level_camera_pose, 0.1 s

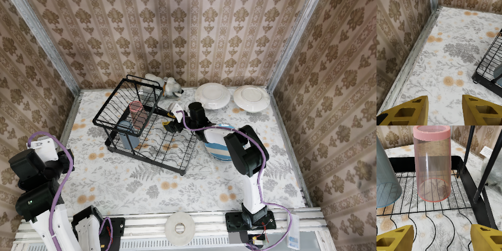R -90 797 572, -86 32 40, 41 -3 91, 50. L -433 654 316, -28 55 79, 94 0 34, 30. Camera 924, 1 83 56, 100 -1 0
R478699393414532540541497591050 L392664329472555579594500534030

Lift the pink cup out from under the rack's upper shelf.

R473703392413531538540501592050
